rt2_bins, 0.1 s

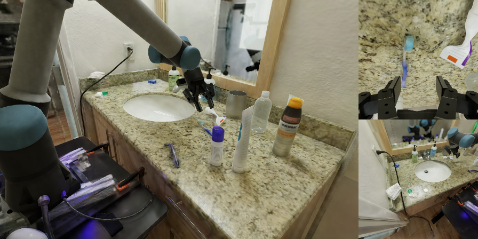R 521 -263 83, -29 -57 -77, 85 -52 6, 48. Camera -158 -519 379, 78 43 -45, 49 -87 1

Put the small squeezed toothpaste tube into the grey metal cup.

0 134 129 127 128 128 128 110
